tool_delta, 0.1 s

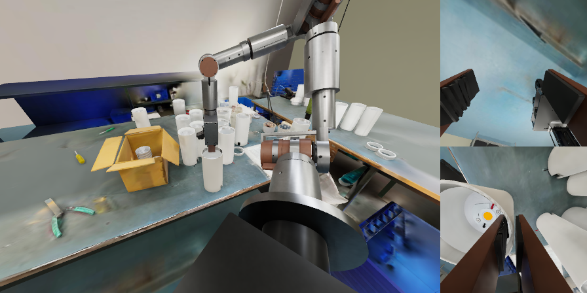R -33 341 480, 0 100 0, -7 0 100, 8. L -675 561 -150, -2 100 0, 58 1 81, 72. Base. Head -54 34. Camera 514, 0 57 82, 100 0 0

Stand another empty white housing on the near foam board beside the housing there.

R496499496500499500492 L500500500 E500500
